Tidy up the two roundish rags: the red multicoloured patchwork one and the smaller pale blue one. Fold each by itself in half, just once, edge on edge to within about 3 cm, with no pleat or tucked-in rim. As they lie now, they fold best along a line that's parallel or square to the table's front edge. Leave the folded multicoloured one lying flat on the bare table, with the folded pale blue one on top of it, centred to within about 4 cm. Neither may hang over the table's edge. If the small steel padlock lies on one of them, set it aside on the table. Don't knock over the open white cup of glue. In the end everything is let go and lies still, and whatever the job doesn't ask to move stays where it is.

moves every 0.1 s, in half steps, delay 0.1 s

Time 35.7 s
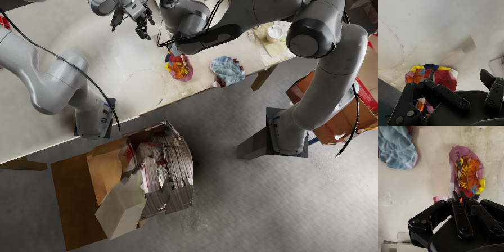C578 R492760394513599504409513461009e583642350 L454767425536592487518506598088e337658379

R450528515520504459491 L449448574493536500500
R448528517520506462491 L450450571494534502500
R443536515521506461491 L448448573494534502500e500516514
R437542514523506460491 L445448572494536502500
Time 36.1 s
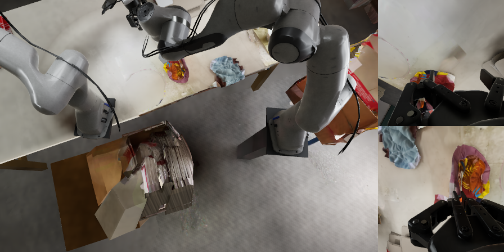C578 R487762392530595510413531461009e571650349 L445761434530593480533510594088e334661380

R437546514523506462491 L449450570493534500500
R432556511522506465491 L469462553494526499500
R433560512522506468491 L492474535495516496500
R440558515521506474491 L506482520495510496500
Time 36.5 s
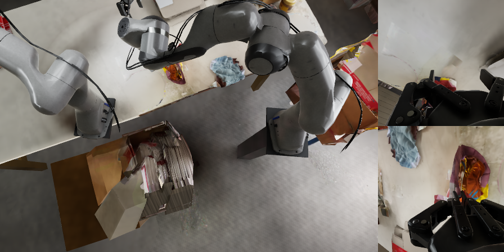C578 R480766389545588515420547463009e558665347 L436756442524594475545512588088e334662380

R448558517517506486491 L511488512495508496500
R459554519513504494491 L509488513497506495500
R473544521509504499491 L507488514497504495500
R483532524510504500491 L505490514497502495500
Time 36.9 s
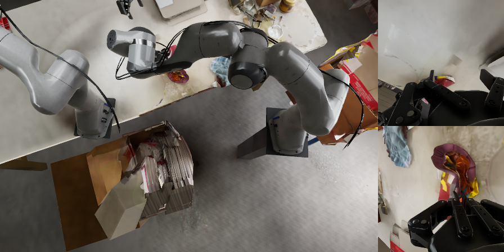C578 R472774387550585517422553465009e549682344 L437755442523594473548513587088e335662382

R488526521510502500491 L501496509
R488526518507502500491 L501500504
R487530516508502502491
R486532515508502502491 L500504500
